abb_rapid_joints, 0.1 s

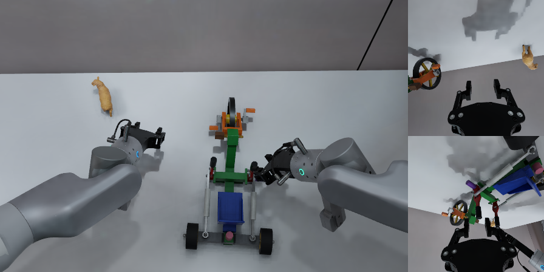R joints 107 37 -116 -100 -63 -38 17, 484 -42 156, 37 38 -85, -70 71 2, 31. L joints -97 50 116 -95 67 -20 -31, 580 209 118, 67 -15 -72, 25 97 3, 43. Camera 110 81 1052, 44 0 -90, 1 -100 0
T_ROB_R: MoveAbsJ [107.3,36.9,-116.0,-99.7,-62.6,-38.1,16.9], vmax, fine, tool0;
T_ROB_R: g_MoveTo 30.8;
T_ROB_L: MoveAbsJ [-96.5,50.3,115.6,-95.2,66.9,-19.6,-30.7], vmax, fine, tool0;
T_ROB_L: g_MoveTo 43.4;

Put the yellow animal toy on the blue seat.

T_ROB_R: g_MoveTo 31.9;
T_ROB_L: MoveAbsJ [-94.8,47.6,114.7,-89.0,63.2,-19.1,-32.4], vmax, fine, tool0;
T_ROB_L: g_MoveTo 43.1;
